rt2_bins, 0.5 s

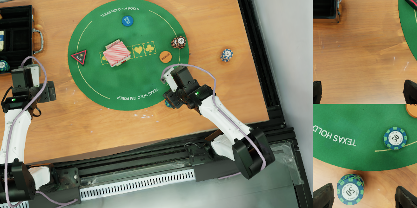R 236 -192 91, 39 24 -89, 54 -84 1, 59. L 320 284 128, 48 -3 -88, -6 -100 0, 81. Camera -138 -54 1417, 25 -5 -97, -18 -98 0

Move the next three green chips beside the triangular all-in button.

0 125 128 117 127 128 129 85 128 128 128 128 128 128 22
